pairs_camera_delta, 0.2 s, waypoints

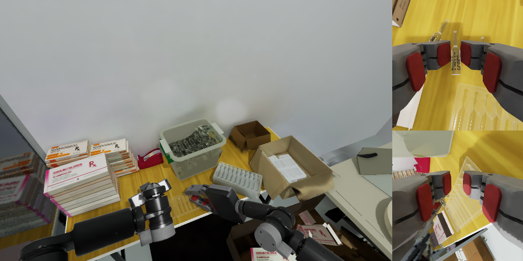R -26 290 842, -66 10 74, 46 84 29, 29. L -226 301 866, -28 34 90, 85 -35 40, 17. Base. Camera 814, 1 -75 -66

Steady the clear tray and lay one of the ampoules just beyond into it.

R: position x=+0 y=+0 z=+0 grip=+1 | L: position x=+0 y=-1 z=-2 rotation rx=+0.0 ry=-0.1 rz=-0.1 grip=-1 | base forward=+0 left=+0 turn_left=+0.0
